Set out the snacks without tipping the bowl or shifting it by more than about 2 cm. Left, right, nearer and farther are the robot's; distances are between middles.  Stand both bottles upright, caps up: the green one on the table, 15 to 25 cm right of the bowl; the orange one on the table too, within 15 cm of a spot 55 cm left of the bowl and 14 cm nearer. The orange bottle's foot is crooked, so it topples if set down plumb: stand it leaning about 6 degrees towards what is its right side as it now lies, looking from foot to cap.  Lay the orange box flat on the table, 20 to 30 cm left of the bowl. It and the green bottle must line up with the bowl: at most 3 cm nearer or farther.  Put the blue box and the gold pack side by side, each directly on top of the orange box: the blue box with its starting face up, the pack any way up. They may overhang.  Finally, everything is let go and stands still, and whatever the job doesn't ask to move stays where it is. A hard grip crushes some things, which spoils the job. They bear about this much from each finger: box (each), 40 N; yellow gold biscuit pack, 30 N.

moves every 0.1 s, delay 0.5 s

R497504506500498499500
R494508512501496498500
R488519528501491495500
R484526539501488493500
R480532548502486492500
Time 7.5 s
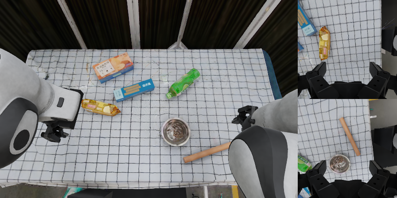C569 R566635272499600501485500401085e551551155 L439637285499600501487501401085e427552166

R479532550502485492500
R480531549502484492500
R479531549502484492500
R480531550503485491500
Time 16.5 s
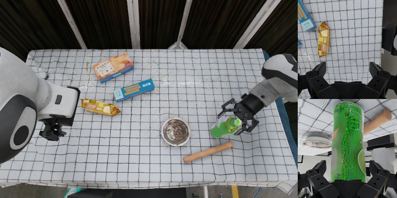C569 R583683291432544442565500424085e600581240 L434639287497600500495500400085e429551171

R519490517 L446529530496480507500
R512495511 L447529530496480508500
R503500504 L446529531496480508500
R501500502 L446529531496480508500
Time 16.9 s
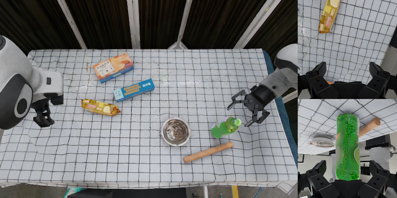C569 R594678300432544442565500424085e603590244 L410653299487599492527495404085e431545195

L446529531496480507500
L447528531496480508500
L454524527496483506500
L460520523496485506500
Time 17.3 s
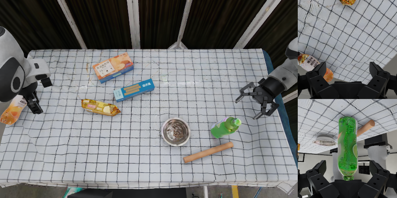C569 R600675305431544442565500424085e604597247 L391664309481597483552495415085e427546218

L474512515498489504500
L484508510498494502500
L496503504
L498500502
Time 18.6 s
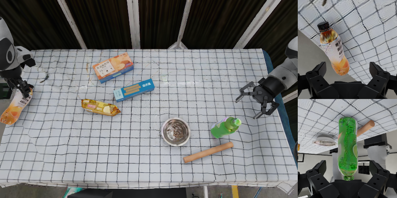C569 R600675305432544442565500424085e604597248 L358682327478591465584500446085e414565254

L494534489
L495535488
L493534486
L494534486
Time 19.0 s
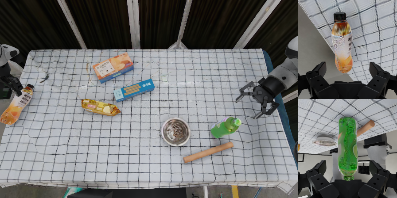C569 R600675305432544442565500424085e604597248 L345684327487591462594499466085e409570259

L495528489
L496521492
L497514495
L497512495
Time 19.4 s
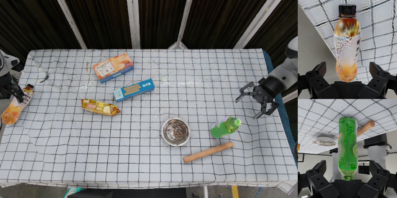C569 R600675305432544442565500424085e604597248 L343697323487591461594499467085e406574261

L498508498500500500460
L498503499500500500460
L499499501500500500460
L500499501500500500460
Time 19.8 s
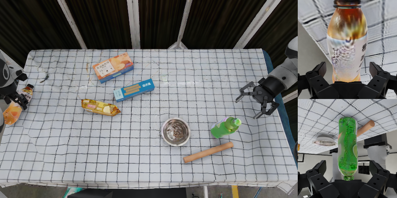C569 R600675305432544442565500424085e604597248 L342707318487591461594499466085e404578263

L500500500500500500460
L500500500500500500460
L500500500500500500460
L500500500500500500460
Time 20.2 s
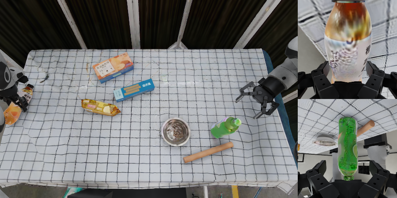C569 R600675305432544442565500424085e604597248 L341710317487591461594500467068e403579264

L500491500
L500482500
L500468500499506495490
L501461500499512490490
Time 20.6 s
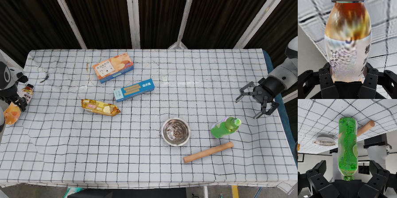C569 R600675305432544442565500424085e604597248 L341709317487591461594500467054e403578263

L501462499499516484490
L500466499498519480490
L502473497497520479490
L504477496497520480490
L509481490498520480490
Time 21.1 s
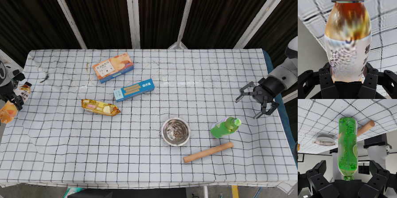C569 R600675305432544442565500424085e604597248 L341701317489592461592495460054e404575261

L510482486498520480490
L512483479498520480490
L515484476498520480490
L520486470498520480490
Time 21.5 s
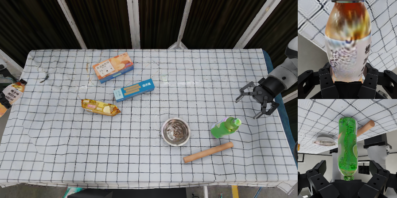C569 R600675305432544442565500424085e604597248 L342689316503591460572470437054e400572256

L522487466498521480490
L521489465498521480490
L519491467498521481490
L518492469497520481490
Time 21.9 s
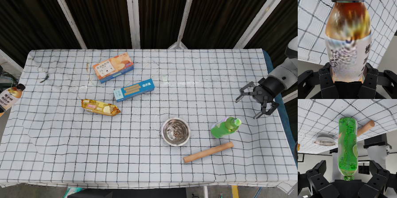C569 R600675305432544442565500424085e604597248 L346683309516587453538451421054e398570252

L518492469497520481490
L517492470498521481490
L517492469498521481490
L518491468497521481490
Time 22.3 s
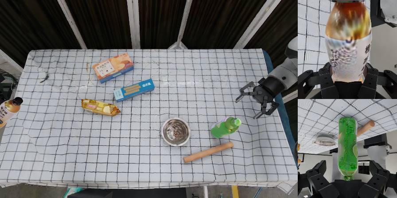C569 R600675305432544442565500424085e604597248 L355678295526579444495443418054e398566248

L518491468497521481490
L518493467498521481490
L519494464498520481490
L516498468498520481490
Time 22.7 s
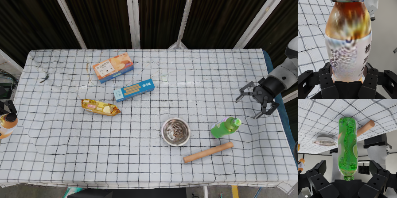C569 R600675305432544442565500424085e604597248 L362676283528569433455448427054e399563245

L513502474497521481490
L508508484497521481490
L505512490497521481490
L500519496498520482490
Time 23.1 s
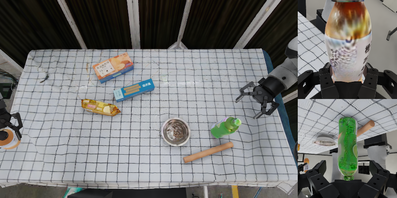C569 R600675305432544442565500424085e604597248 L370674269524558423422465449054e402560242

L498524498498519483490
L499526499498512489490
L499525500499506495490
L498517501
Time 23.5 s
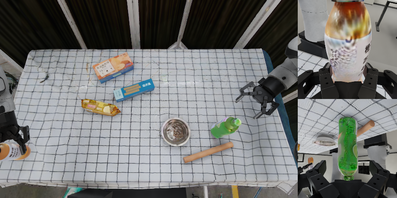C569 R600675305432544442565500424085e604597248 L375676260515550415403490477054e403559242

L497511500
L498506500
L498507500
L499503500e493504500
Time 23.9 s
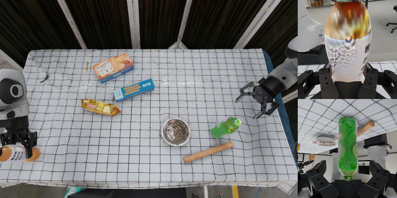C569 R600675305432544442565500424085e604597248 L376687259506546411400510499054e400564247

Le494502499
hold
hold
hold
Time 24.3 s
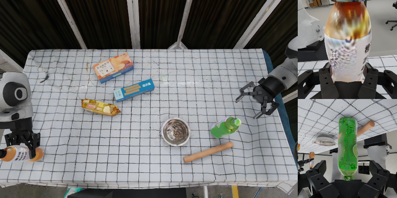C569 R600675305432544442565500424085e604597248 L375692259505546411401511500054e398567249

hold
hold
hold
L500500500500500500531
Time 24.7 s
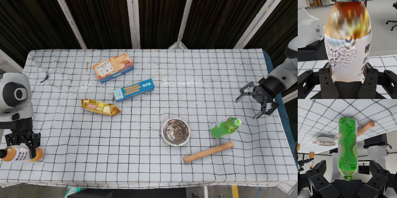C569 R600675305432544442565500424085e604597248 L375693259505546411401511500054e397568249

L500500500500500500531
L500500500500500500531
L500500500500500500524
L500500500500500500515
L500500500500500500506
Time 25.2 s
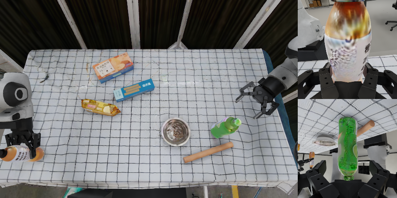C569 R600675305432544442565500424085e604597248 L375693259505546411401511500054e397568249

hold
hold
L500497508
L499494517
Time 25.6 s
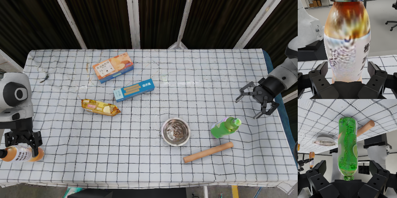C569 R600675305432544442565500424085e604597248 L375693259505546411401510500082e397568249

L499489531
L500487537
L500482543
L500479546
L516483551504494503500
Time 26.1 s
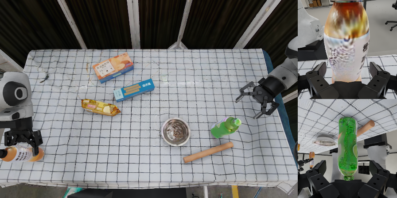C569 R600675305432544442565500424085e604597248 L375692261504546411401510500085e397568250

L532489555508488506500
L548496550510485508500
L550499547511484510500
L552503544512483510500
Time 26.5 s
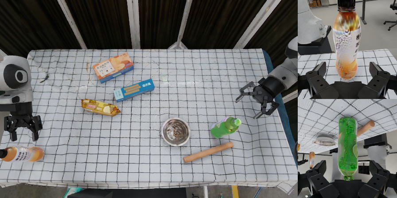C569 R600675305432544442565500424085e604597248 L374686276504546411400510500085e398572255

L552502544513483510500
L551500544513484510500
L552501545513484510500
L552501544512484510500
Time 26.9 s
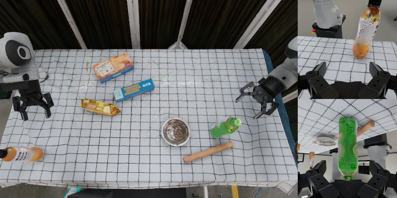C569 R600675305432544442565500424085e604597248 L388682298513557419401500484085e401574259

L551502544512483510500
L550501544512483511500
L550501544513484511500
L550501544513484510500
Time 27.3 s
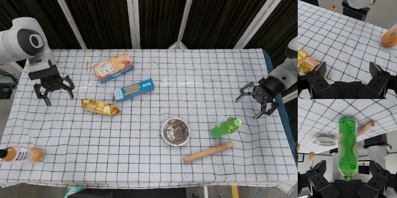C569 R600675305432544442565500424085e604597248 L412683320521575437410490457085e408572260

L551501544513484510500
L550501545512484510500
L549502547512484511500
L548503547512484511500
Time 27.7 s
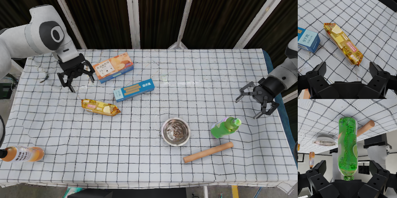C569 R600675305432544442565500424085e604597248 L431684337521587455423486437085e415570261

L546502547512484511500
L541500541511486510500
L535500536510488509500
L521501524506492506500
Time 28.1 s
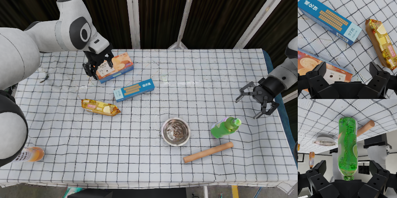C569 R600675305432544442565500424085e604597248 L452684355516596476443489419085e425571263

L512500516504495503500
L503499507501497501500
L500498503
hold
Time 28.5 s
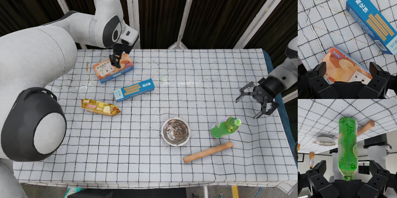C569 R600675305432544442565500424085e604597248 L472684373504600495463497407085e436578269

hold
hold
hold
hold
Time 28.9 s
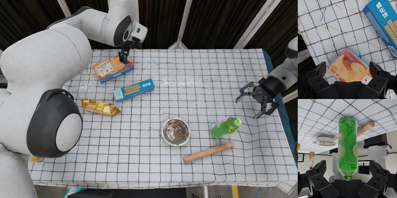C569 R600675305432544442565500424085e604597248 L477685378500600499469499405085e441582271

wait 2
L500509500
L500517501
L500534502501499500500
L500543502501498500500
L500543501
L501536501
L499526503
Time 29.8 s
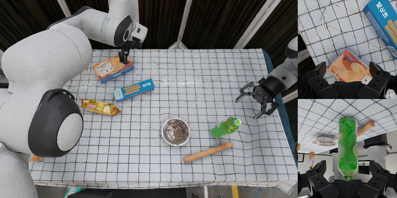C569 R600675305432544442565500424085e604597248 L476688378500600499469499405085e442584272

L498522502
L493514503
L489505504
L479498507500495500500
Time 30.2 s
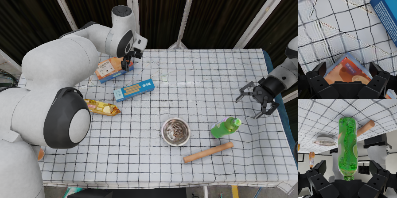C569 R600675305432544442565500424085e604597248 L476703378500600499471499404085e442590275

L472499507500489500500
L466500505500486499500
L465500504500486499500
L463500502500486499500
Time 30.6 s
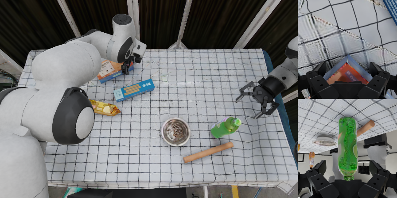C569 R600675305432544442565500424085e604597248 L475711379500600500471499404085e442595278

L463500501500485500500
L464500498500485500500
L465500496500485500500
L465499494501485499500
